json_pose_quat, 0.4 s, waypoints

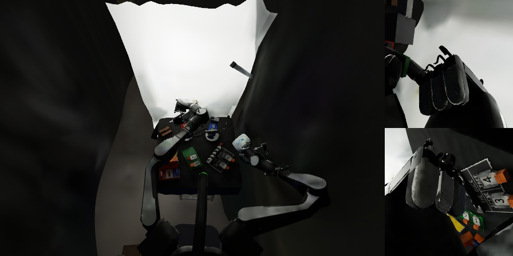R 424 -270 91, 0 1 -100, -92 -40 0, 97, tips 26 133 65, 32 7 74, 21 72 4, 37 72 -9, 51 70 -22. L 607 96 176, 0 -1 -100, 94 35 0, 6, tips 28 -88 78, 25 -55 80, 14 -73 20, 29 -74 7, 44 -78 -6. Camera -118 18 1182, 54 2 -84, 1 -100 -1
{"right": {"position": [0.424, -0.270, 0.091], "rotation": [0.003, -0.837, 0.547, 0.003], "gripper": 0.097, "thumb": [0.026, 0.133, 0.065], "index": [0.032, 0.007, 0.074], "middle": [0.021, 0.072, 0.004], "ring": [0.037, 0.072, -0.009], "little": [0.051, 0.070, -0.022]}, "left": {"position": [0.607, 0.096, 0.176], "rotation": [0.005, 0.571, 0.821, -0.003], "gripper": 0.006, "thumb": [0.028, -0.088, 0.078], "index": [0.025, -0.055, 0.080], "middle": [0.014, -0.073, 0.020], "ring": [0.029, -0.074, 0.007], "little": [0.044, -0.078, -0.006]}}

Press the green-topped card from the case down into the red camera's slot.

{"right": {"rotation": [0.003, -0.837, 0.547, 0.002], "middle": [0.020, 0.072, 0.004]}, "left": {"position": [0.608, 0.097, 0.170], "rotation": [0.005, 0.572, 0.820, -0.003], "gripper": 0.000}}
